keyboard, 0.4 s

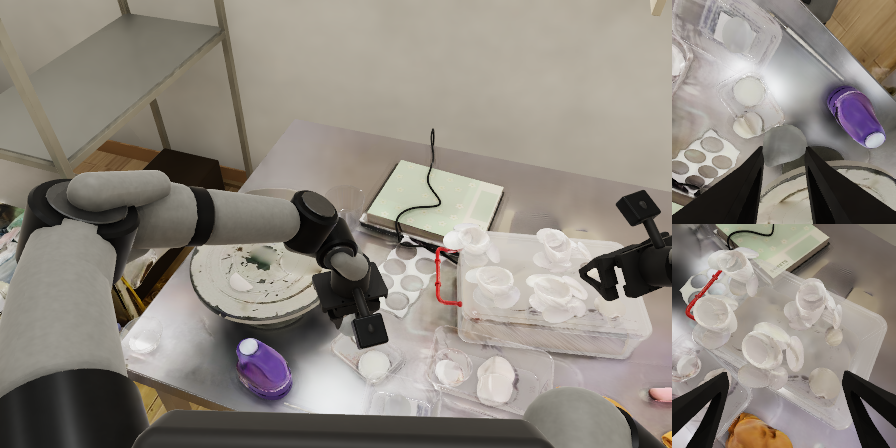R 419 652 561, -26 71 65, 93 -1 38, 90. L 0 708 504, -5 100 0, -95 -5 -30, 32. Camera 906, -2 70 71, 100 3 0

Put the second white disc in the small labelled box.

R> x1 L> d78 f96 s44 k3 e13 l3 x5
